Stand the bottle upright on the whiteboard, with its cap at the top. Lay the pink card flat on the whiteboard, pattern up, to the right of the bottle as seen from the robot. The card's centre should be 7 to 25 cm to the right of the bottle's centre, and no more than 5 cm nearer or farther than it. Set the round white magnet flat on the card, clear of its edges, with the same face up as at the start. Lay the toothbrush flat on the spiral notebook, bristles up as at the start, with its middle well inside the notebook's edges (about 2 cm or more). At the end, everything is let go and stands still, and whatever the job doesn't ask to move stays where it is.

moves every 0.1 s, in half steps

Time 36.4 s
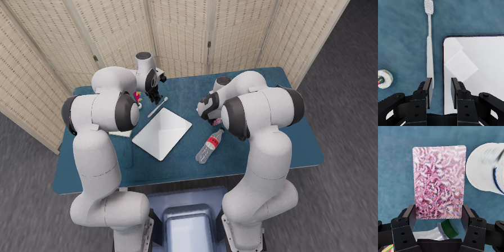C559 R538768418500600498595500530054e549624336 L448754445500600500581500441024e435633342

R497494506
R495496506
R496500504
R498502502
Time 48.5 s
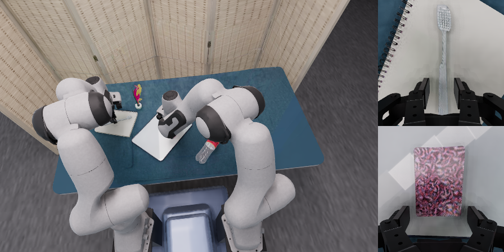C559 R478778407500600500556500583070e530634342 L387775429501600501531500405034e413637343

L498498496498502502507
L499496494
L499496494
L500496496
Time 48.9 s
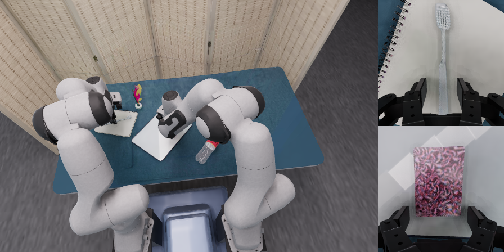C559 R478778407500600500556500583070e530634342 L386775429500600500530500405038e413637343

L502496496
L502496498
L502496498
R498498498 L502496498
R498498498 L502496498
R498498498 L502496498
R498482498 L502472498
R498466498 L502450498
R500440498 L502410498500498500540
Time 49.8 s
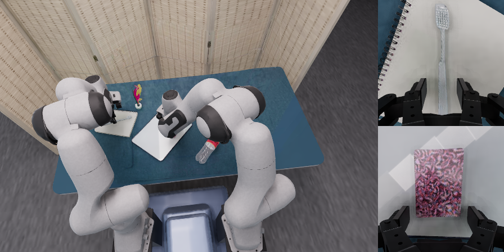C559 R478776408500600500556500583070e531634342 L386772429500600499530499405038e414636341

R504416496 L502380498500498500540
R507400495 L502366496502498500540
R509394491 L504364496502498498535
R507422487 L507408495502498498524
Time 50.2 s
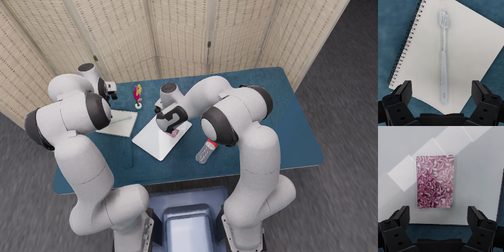C559 R477764410500600501556499583070e534629337 L385753429499600499530500405078e416629334

R508452483 L509452493502498498512
R506482479 L511490495
R506500477 L511514493
R506506477494502501500 L511520493
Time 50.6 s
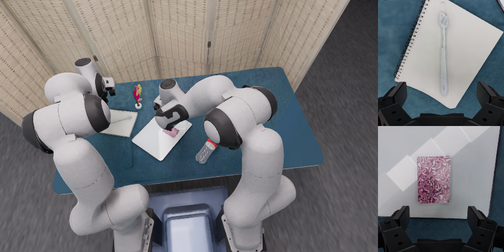C559 R478760410501600502556498583070e535627334 L385747429498600500530500405085e418626331

R506504479 L511516495
R504500484 L508512501
R501496488 L506508505
R499492494 L503504508
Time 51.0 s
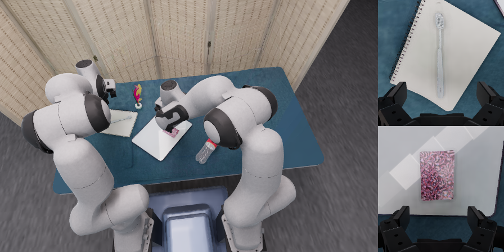C559 R478761408500600500558500582070e536627334 L386749428499600499530499405085e418626331

R500492496 L503502506
R500492498 L501502506
R502496498 L502502504
hold
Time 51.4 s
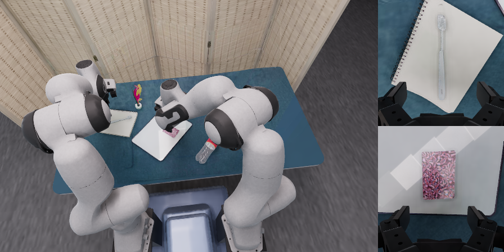C559 R478760407500600500557500582070e536626334 L386749429499600500531500405085e418626331

hold
hold
hold
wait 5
R517502526500500500478
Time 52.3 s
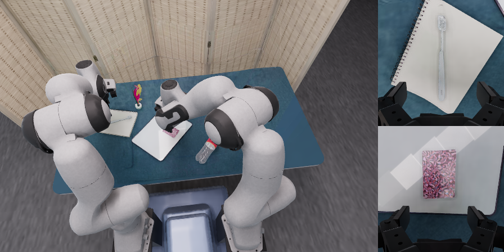C559 R478760407500600500557500582070e536626333 L387749429500600500531500405085e418626331

R537502550500502500478
R535502548500502500478
R542502563500502500493
R541504571
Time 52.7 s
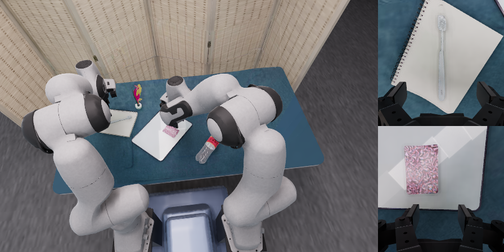C559 R485759413500600500557500582048e538626335 L387749429500600500531500405085e418626331

R542506577500502500500
R546510585498504500500
R549512589
R547514587498504500500
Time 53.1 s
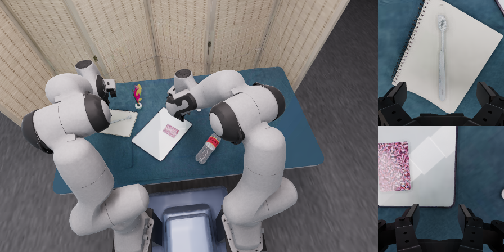C559 R494758423500600500559500581048e541628338 L386749429500600500531500405085e418626331

R547516589
R545516589500504500500
R543514587
R545516589498504500500
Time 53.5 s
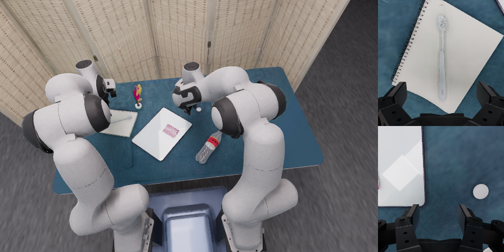C559 R503758434500600500560500580048e543631343 L386749429500600500531500405085e418626331

R544518585
R538520578498504500500
R529520567
R519530554
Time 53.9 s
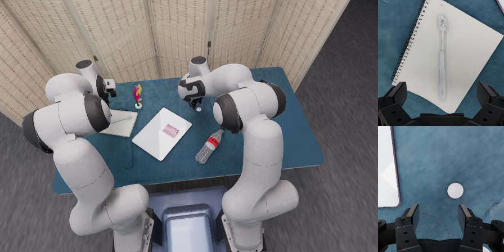C559 R510759443500600500561500579048e545634348 L386749429500600500531500405085e418626331

R510534541
R505536533
R503534528
R501530528500502498500
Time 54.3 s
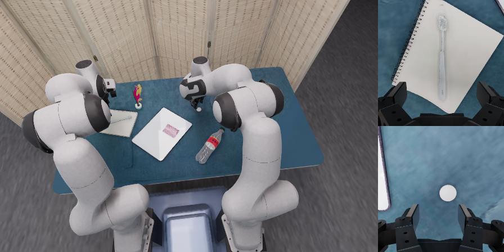C559 R512763446499600499562501579048e545638351 L386749429500600500531500405085e418626331

R503528528
R503526528
R503526526
R503524526
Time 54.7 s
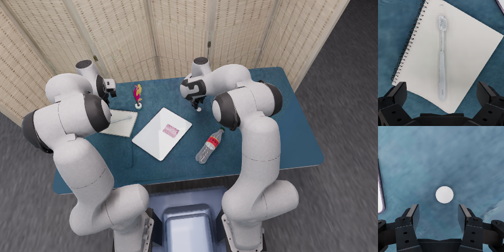C559 R513765448500600499562501578048e545639353 L386749429500600500531500405085e418626331

R502518522
R500514522
R498512520
R498510520
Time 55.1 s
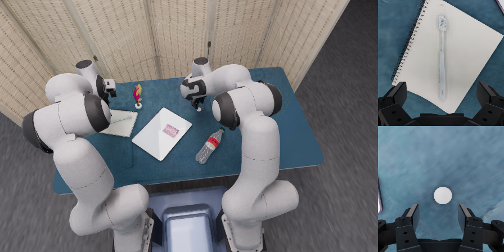C559 R513766448500600499563501578048e545640354 L386749429500600500531500405085e418626331

R498512518
R498512516
R499510512
R499506508
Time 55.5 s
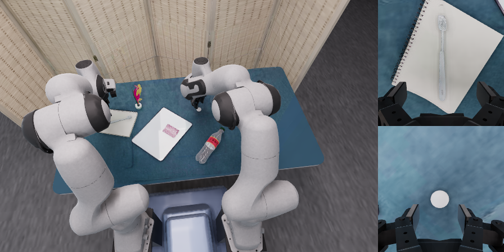C559 R513767450499600499563501578048e545642355 L386749429500600500531500405085e418626331

R500502504
hold
R500496500
R500496498
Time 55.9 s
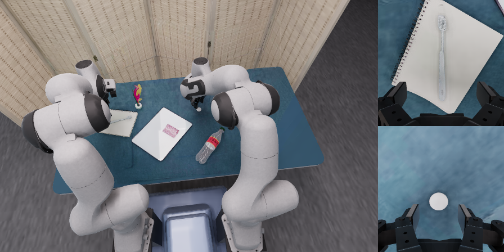C559 R512768451500600499563501578048e544642356 L386749429500600500531500405085e418626331

R502496498
R502496498
R504496498
R504496496
R502496496
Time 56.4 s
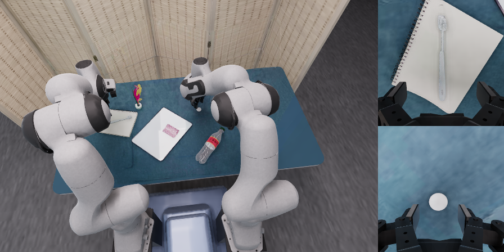C559 R512768451500600499562500578048e544642355 L386749429500600500531500405085e418626331

R502496496
R502496496
R500496496
R500498496
R500498496
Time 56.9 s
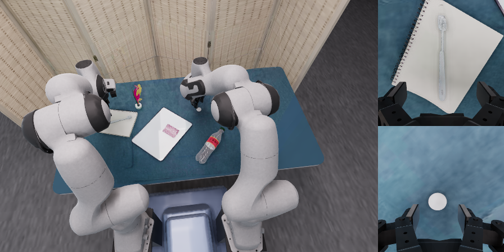C559 R513767451500600500562500579048e544642355 L386749429500600500531500405085e418626331

R501500494
R501500494
R501500494
hold
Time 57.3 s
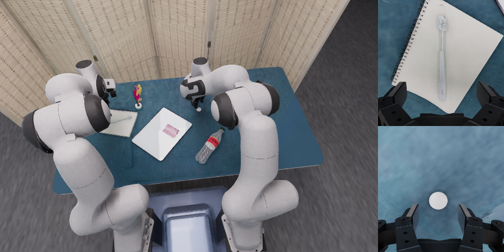C559 R513767450500600500562500578048e544642355 L386749429500600500531500405085e418626331

hold
hold
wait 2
R500520502
R500540500
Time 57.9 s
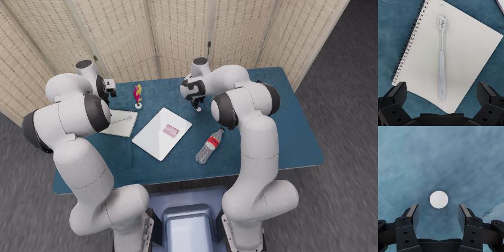C559 R513767450501600499562500578048e544642355 L386749429500600500531500405085e418626331

R500554502
R500562504
R499558508
R499550512
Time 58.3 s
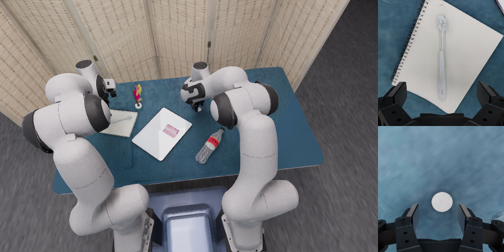C559 R513774448501600499562500578048e544644357 L386749429500600500531500405085e418626331

R499540514
R498532516
R500524516
R500518518
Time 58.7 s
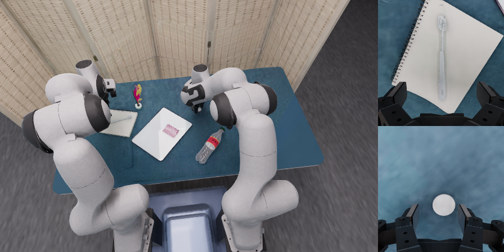C559 R513777448500600499562500578048e544646358 L386749429500600500531500405085e418626331

R500514518
R500514518
R500514518
R500514518
R500514516
R499512514
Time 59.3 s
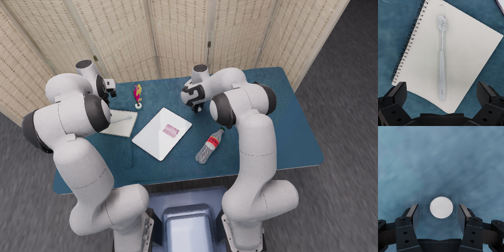C559 R513778449500600499562500578048e544647358 L386749429500600500531500405085e418626331

R499508510500500500466
R499504506500500500466
R500498502500500500466
R500496498500500500482
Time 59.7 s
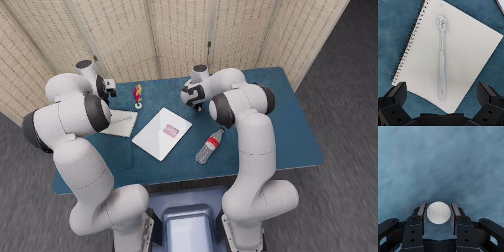C559 R513779451500600500562500578028e543648359 L386749429500600500531500405085e418626331

R500496496500500500486
R501498494500500500486
R501498494500500500486
R501498494
R501498494
R501498494
R501498494
R501476494
R500456496
R500422496
R501392492
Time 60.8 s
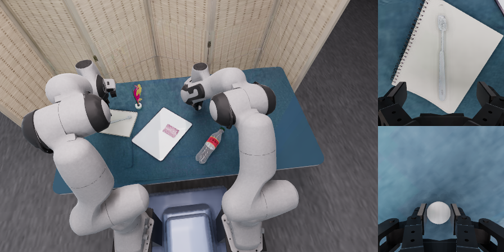C559 R513775452500600501562499578028e544646358 L386749429500600500531500405085e418626331

R503408486
R502434482
R502468480
R500492480494500501490
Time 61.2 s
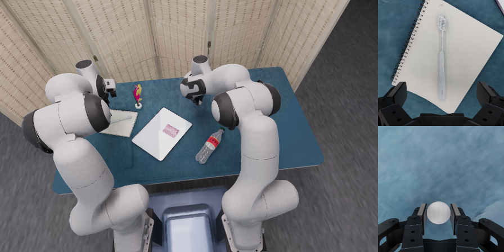C559 R513765452501600502562498578028e545641354 L386749429500600500531500405085e418626331

R500502482494500501490
R499500488
R498496496
R498492500
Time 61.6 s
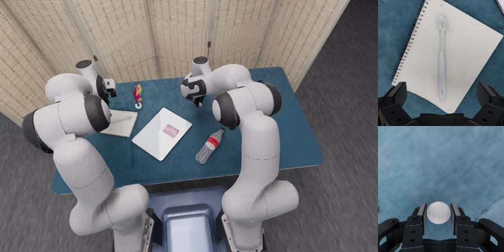C559 R513766450501600500562500578028e545641354 L386749429500600500531500405085e418626331

R498492502
R498492502
R498494502
R498498502
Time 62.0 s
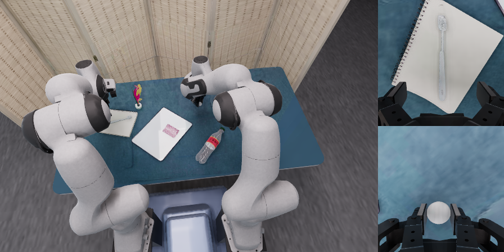C559 R513765450501600500562500578028e545641354 L386749429500600500531500405085e418626331

hold
hold
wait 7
R476500481500510502490
R454498461500520500490
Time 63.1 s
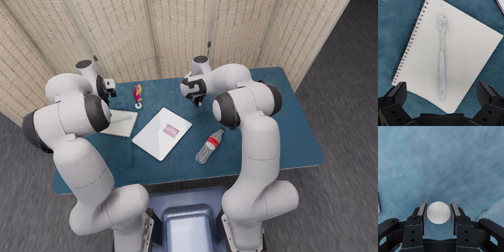C559 R512765450500600499564501577028e545640354 L386749429500600500531500405085e418626331

R452496457500522500490
R440492442500526498490
R436486435502530498490
R435482429504534498490
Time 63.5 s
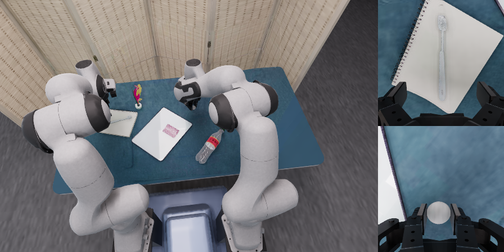C559 R502765443500600498573502569028e541639352 L386749429500600500531500405085e418626331

R454484443504528498490
R456484441506528499490
R456484441506530499490
R448486436506534499490
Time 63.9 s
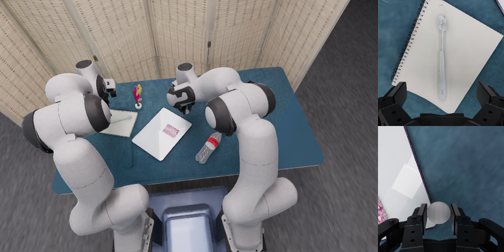C559 R493764434500600497581501558028e538636348 L386749429500600500531500405085e418626331

R459488448504528500490
R455488445506528501490
R453488445506532499490
R448488438506536499490
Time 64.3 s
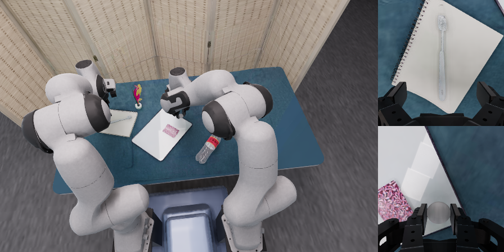C559 R485763426500600497588501547028e535634344 L386749429500600500531500405085e418626331

R459488450506528499490
R455492447506528499490
R455498445506530501490
R450504441506534501490
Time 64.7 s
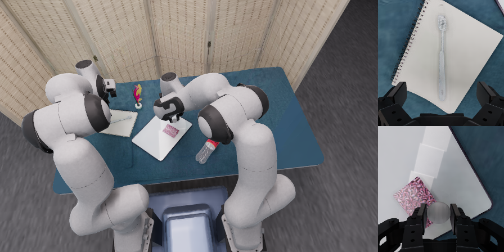C559 R477763419500600497593501536028e532633341 L386749429500600500531500405085e418626331

R464502454506526501490
R475524465506524499490
R488542479506524501490
R499552492506518501490
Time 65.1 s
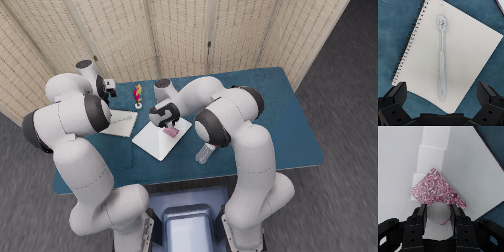C559 R471766412500600498597500524028e529633339 L386749429500600500531500405085e418626331

R504560498504512500490
R504554504504508500490
R501544506504506500490
R497532508504506500490
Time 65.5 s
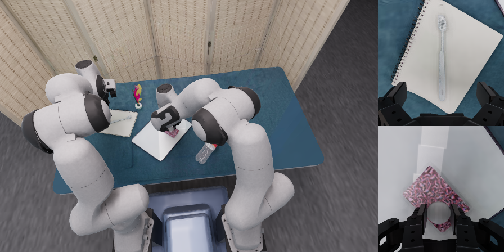C559 R472773411500600497598500522028e527635342 L386749429500600500531500405085e418626331

R495524510506504501490
R495514510506504501490
R495510512506504501490
R495508510506504501490
